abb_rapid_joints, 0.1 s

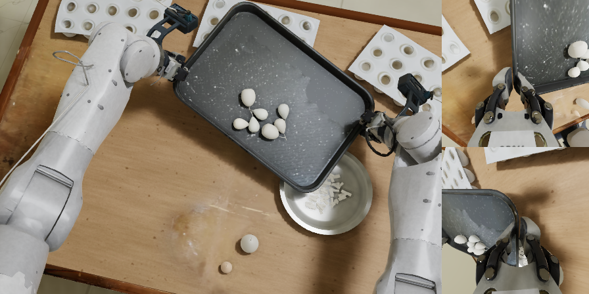R joints -47 -76 81 -43 -46 14 59, 630 -239 78, 47 30 -83, -32 -82 -48, 7. L joints 40 -81 -65 -39 57 -20 -59, 636 188 139, 39 -30 -87, -42 -90 12, 8. Camera 140 -14 1111, 33 7 -94, 22 -97 0
T_ROB_R: MoveAbsJ [-46.9,-76.5,81.3,-42.7,-46.3,14.1,59.5], vmax, fine, tool0;
T_ROB_R: g_MoveTo 6.6;
T_ROB_L: MoveAbsJ [39.9,-80.8,-65.1,-39.1,57.0,-20.1,-59.3], vmax, fine, tool0;
T_ROB_L: g_MoveTo 7.6;

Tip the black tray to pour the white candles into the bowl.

T_ROB_R: MoveAbsJ [-44.3,-75.1,82.8,-37.8,-44.9,9.7,56.9], vmax, fine, tool0;
T_ROB_R: g_MoveTo 0.0;
T_ROB_L: MoveAbsJ [35.9,-84.2,-63.4,-34.0,59.2,-19.6,-56.5], vmax, fine, tool0;
T_ROB_L: g_MoveTo 0.0;
